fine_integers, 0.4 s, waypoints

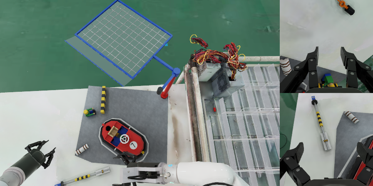R 380 106 124, -4 80 -61, 100 5 1, 98. L 477 416 65, 46 0 -89, 66 67 34, 43. Camera 447 23 918, 34 -3 -94, 3 -100 4
37990,10593,12357,-16184,-17111,-8115,9837,47737,41590,6490,10953,24561,2665,4328

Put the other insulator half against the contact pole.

37998,10599,12353,-16197,-17096,-8100,9846,45209,29769,5559,11767,24204,-2688,4416
